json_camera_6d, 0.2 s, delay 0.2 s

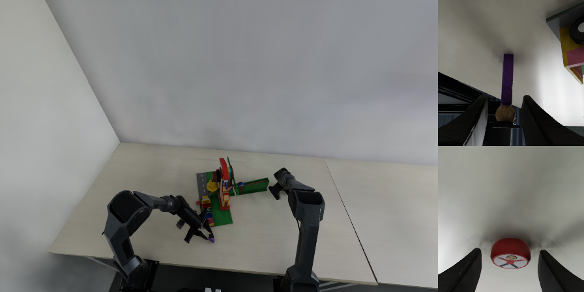R 398 248 1010, 43 46 77, -41 -66 63, 49. L -54 400 790, 58 76 27, 51 -61 61, 30. Camera 906, 3 -69 -72
{"right": {"position": [0.398, 0.248, 1.010], "rotation": [-0.802, 0.589, 0.095, -0.412, -0.661, 0.627], "gripper": 0.049}, "left": {"position": [-0.054, 0.400, 0.790], "rotation": [-0.632, 0.217, 0.744, 0.509, -0.607, 0.610], "gripper": 0.030}}

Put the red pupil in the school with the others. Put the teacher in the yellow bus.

{"right": {"position": [0.400, 0.248, 1.013], "rotation": [-0.802, 0.589, 0.097, -0.411, -0.662, 0.627], "gripper": 0.050}, "left": {"position": [-0.044, 0.411, 0.795], "rotation": [-0.630, 0.217, 0.746, 0.508, -0.612, 0.607], "gripper": 0.029}}
